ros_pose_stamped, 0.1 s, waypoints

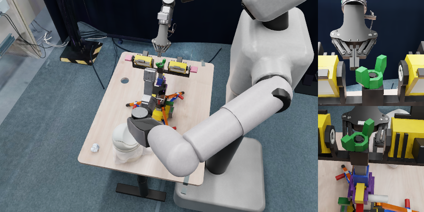R 381 -166 332, 1 80 -60, 100 -1 1, 0. L 359 -37 290, -5 -96 -27, -100 5 1, 34. Camera 214 696 1121, 11 -59 -80, -98 -19 0
right_pose: {position: {x: 0.3806, y: -0.1659, z: 0.3319}, orientation: {x: -0.633, y: -0.632, z: -0.319, w: 0.313}}
right_gripper: {position: 0.0000}
left_pose: {position: {x: 0.3591, y: -0.0369, z: 0.2901}, orientation: {x: 0.551, y: -0.575, z: 0.412, w: 0.442}}
left_gripper: {position: 0.0341}

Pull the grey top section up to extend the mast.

right_pose: {position: {x: 0.3669, y: -0.1749, z: 0.3007}, orientation: {x: -0.636, y: -0.628, z: -0.317, w: 0.317}}
left_pose: {position: {x: 0.3579, y: -0.0482, z: 0.3019}, orientation: {x: 0.545, y: -0.574, z: 0.414, w: 0.450}}
left_gripper: {position: 0.0339}
